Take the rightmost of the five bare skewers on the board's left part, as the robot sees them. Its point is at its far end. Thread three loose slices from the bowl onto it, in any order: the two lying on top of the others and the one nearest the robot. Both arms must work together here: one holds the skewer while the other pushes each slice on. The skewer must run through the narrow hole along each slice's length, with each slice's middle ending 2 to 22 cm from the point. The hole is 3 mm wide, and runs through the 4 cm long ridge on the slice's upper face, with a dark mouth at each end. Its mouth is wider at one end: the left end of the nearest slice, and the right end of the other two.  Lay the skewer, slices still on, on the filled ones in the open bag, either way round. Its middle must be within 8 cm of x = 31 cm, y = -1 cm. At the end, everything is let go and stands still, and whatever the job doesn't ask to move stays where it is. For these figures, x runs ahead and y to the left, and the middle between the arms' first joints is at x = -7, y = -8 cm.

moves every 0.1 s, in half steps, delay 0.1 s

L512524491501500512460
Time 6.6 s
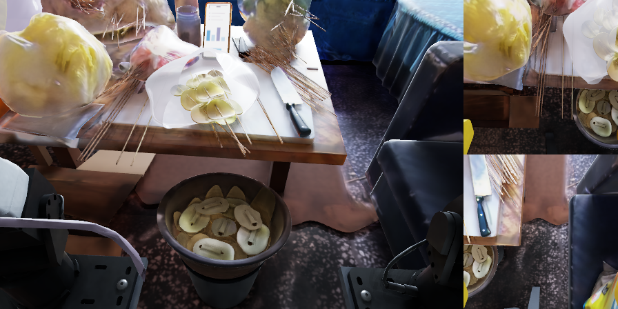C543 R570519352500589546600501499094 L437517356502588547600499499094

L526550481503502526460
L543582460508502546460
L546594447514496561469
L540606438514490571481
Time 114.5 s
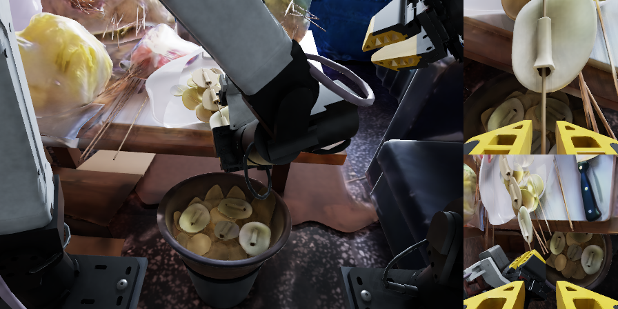C543 R544543348440569541574567497019 L500585344478569569596502529014

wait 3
L505472486
L509444471
L504392476502500493500
L502346493508498481500
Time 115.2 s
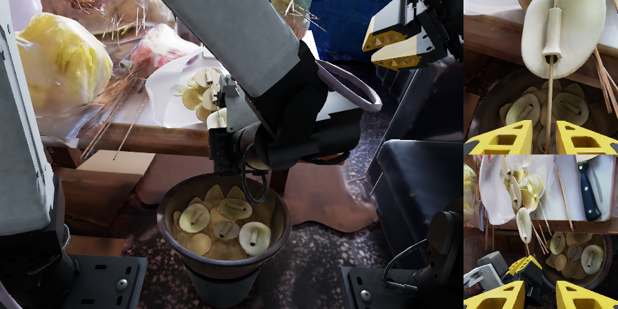C543 R544543348440569541575567497019 L497583340472569566595512528014

L499348504509498477500
L498376509509498479500
L500430508505498486500
L504460507504500491500
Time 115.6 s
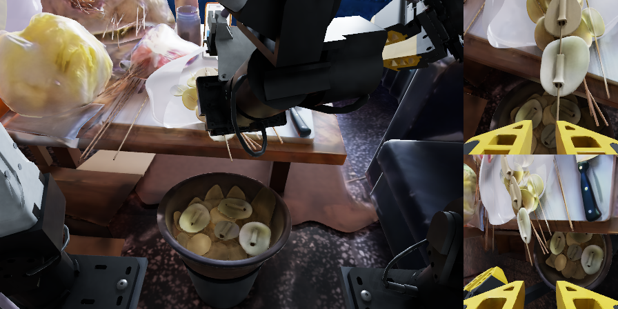C543 R544543348440569541575567497019 L495563339476569568596506528014

L506474507502500491500
L506476507502500491500
L506476507502500491500
L506476507502500491500
L506478507502500493500
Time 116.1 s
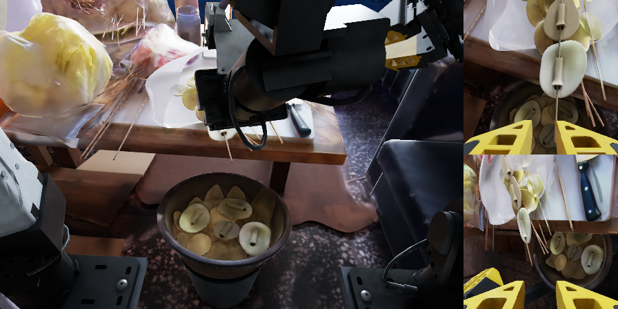C543 R544543348440569541575567497019 L496561339477569569596504528014

L503486505
L499496502
hold
hold
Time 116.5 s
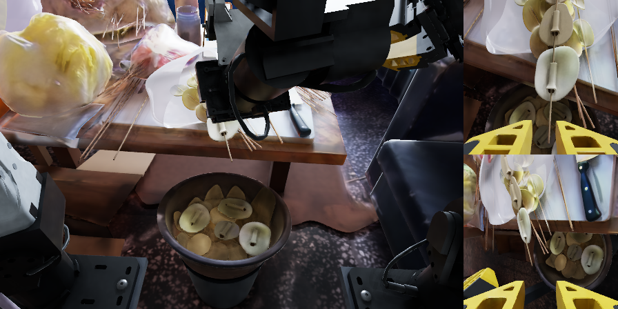C543 R544543348440569541575567497019 L497559340479569569596501528014

hold
hold
hold
hold
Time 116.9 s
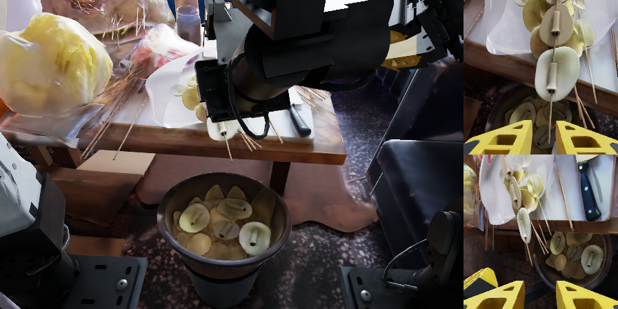C543 R544543348440569541575567497019 L496559340479569569596501528014

hold
hold
hold
hold
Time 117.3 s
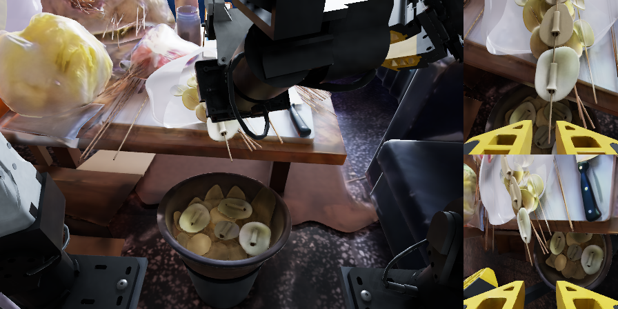C543 R544543348440569541575567497019 L496559340479569569596501528014

hold
hold
hold
hold
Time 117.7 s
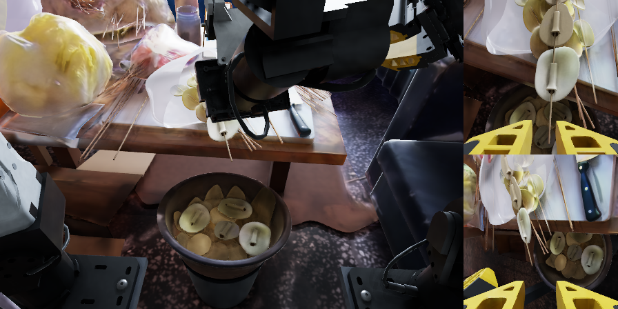C543 R544543348440569541575567497019 L496559340479569569596501528014

done
